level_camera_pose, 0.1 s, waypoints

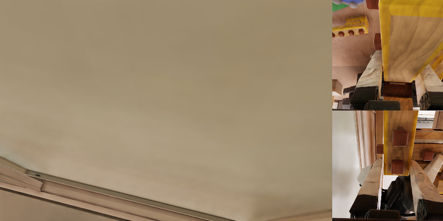R -110 741 284, 95 27 -18, 18 0 98, 31. L -42 741 339, 0 93 37, -98 -8 18, 31. Camera 952, 0 89 46, 100 0 0
R472685321595527482518500598031 L489685335500593537402492518031

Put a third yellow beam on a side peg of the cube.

R473685321595527483518500598000 L490685335500593537402492518001
